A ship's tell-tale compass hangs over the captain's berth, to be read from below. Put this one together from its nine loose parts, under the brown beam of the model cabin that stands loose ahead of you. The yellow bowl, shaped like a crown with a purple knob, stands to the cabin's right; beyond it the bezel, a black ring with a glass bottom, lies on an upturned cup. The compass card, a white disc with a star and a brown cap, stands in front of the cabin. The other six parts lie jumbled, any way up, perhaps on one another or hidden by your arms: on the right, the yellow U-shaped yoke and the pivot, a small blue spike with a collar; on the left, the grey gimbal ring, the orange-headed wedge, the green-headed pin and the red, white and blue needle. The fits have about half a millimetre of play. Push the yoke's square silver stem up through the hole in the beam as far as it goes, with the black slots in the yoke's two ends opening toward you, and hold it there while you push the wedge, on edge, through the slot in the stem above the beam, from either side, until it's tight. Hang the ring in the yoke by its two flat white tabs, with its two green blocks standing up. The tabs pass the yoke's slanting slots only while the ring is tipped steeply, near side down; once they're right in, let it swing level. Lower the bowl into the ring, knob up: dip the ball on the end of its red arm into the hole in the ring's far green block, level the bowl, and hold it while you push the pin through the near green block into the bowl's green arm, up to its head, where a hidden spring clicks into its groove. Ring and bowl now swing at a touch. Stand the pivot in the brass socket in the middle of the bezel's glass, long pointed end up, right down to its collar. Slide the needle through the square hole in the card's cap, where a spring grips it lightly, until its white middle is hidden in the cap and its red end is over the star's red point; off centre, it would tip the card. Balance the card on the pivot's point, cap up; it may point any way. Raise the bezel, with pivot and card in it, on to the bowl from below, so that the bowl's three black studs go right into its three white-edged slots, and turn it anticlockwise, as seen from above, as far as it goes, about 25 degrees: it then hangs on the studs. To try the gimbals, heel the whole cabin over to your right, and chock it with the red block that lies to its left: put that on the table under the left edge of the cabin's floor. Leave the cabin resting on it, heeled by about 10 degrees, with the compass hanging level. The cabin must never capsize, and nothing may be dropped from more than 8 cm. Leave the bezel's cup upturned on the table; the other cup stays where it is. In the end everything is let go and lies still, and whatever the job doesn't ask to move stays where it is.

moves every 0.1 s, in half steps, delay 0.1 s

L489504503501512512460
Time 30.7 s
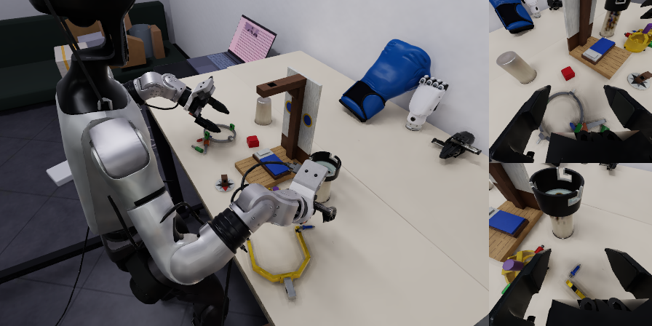C541 R541630368552560561577498436082e479608320 L487625444583553483476508403082e408604437

L481510506502524521460
L477510511503530529460
L480506508504532527479
L478506509503532529492
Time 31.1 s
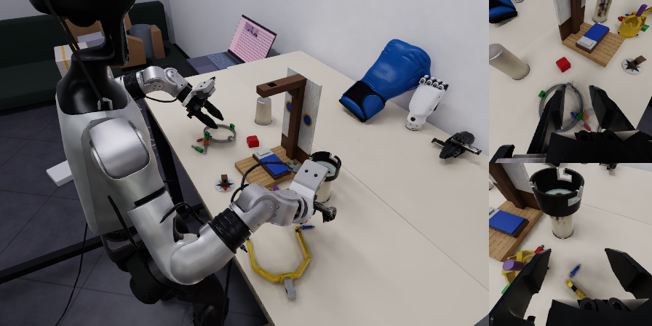C541 R541630368552560561577498436082e479608320 L482627445570566472460504409029e409598442

L477506511503534529500
L477506515505532530500
L475508514505532530500
L477508515506530528500
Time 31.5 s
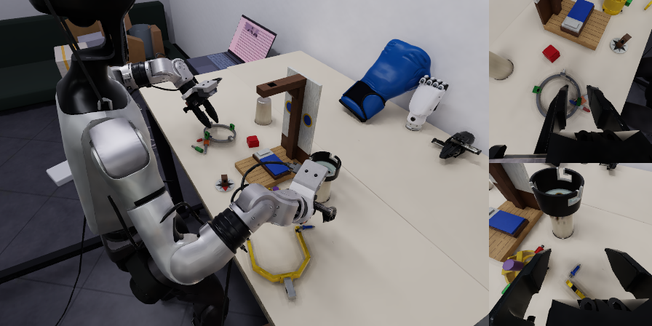C541 R541630368552560561577498436082e479608320 L478629446550577460441496419028e413592447

L478506516506526523500
L483504516506522519500
L486502515505518516500
L487500516505518516500
